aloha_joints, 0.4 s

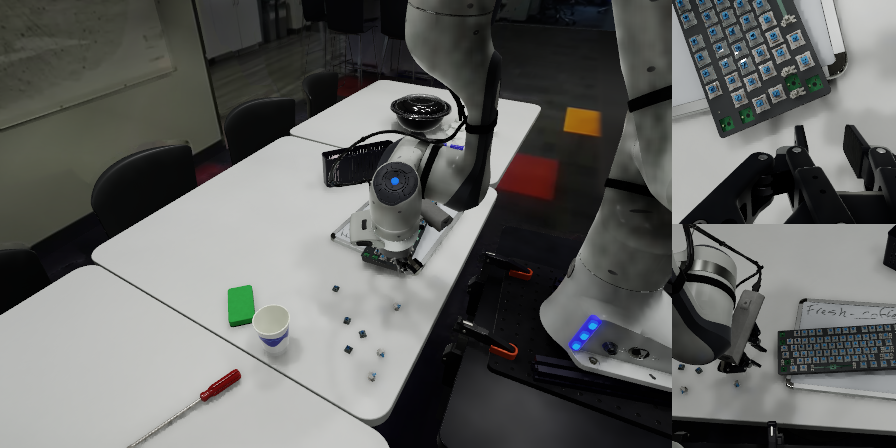R joints 8 27 -11 -147 -94 159 20, 369 -59 83, 10 -44 -89, -92 30 -25, 34. Camera 154 567 689, 41 -68 -60, -87 -50 -2
[0.139, 0.470, -0.199, -2.570, -1.635, 2.768, 0.349, 0.39]

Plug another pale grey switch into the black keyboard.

[-0.040, 0.419, -0.169, -2.586, -2.040, 3.017, 0.836, 0.38]
